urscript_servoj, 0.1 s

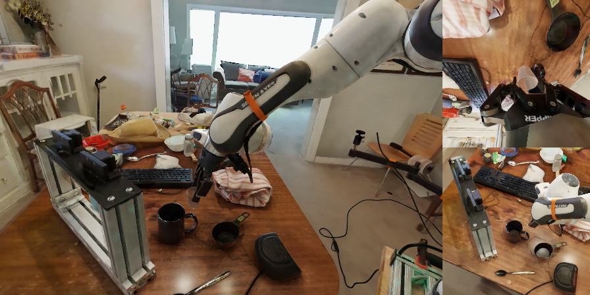R joints -21 26 26 -119 12 156 -59, 644 74 116, 21 26 -94, -76 65 1, 54. Camera 240 495 572, 54 -72 -44, -77 -63 8
servoj([-0.3690, 0.4622, 0.4479, -2.0687, 0.2104, 2.7292, -1.0321])
rq_move(89)

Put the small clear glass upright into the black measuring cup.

servoj([-0.4763, 0.3252, 0.5394, -2.2866, 0.3267, 2.8025, -1.1487])
rq_move(163)
